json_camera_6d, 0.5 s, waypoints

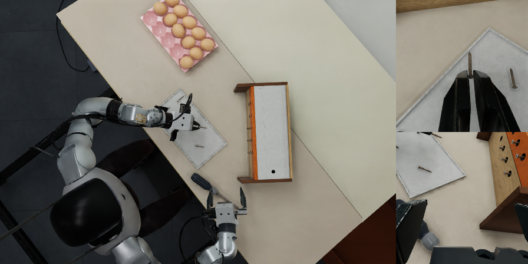R 85 178 1103, 2 -85 53, 99 -8 -15, 82. L -4 -18 1165, 81 15 57, -15 99 -4, 5. Camera 1221, 0 -4 -100
{"right": {"position": [0.085, 0.178, 1.103], "rotation": [-0.169, -0.520, -0.837, 0.985, -0.075, -0.152], "gripper": 0.082}, "left": {"position": [-0.004, -0.018, 1.165], "rotation": [0.565, 0.054, -0.824, -0.152, 0.988, -0.040], "gripper": 0.005}}

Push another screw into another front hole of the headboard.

{"right": {"position": [0.085, 0.178, 1.103], "rotation": [-0.169, -0.521, -0.837, 0.985, -0.075, -0.152], "gripper": 0.082}, "left": {"position": [0.098, -0.008, 1.123], "rotation": [0.537, -0.039, -0.843, 0.000, 0.999, -0.047], "gripper": 0.000}}
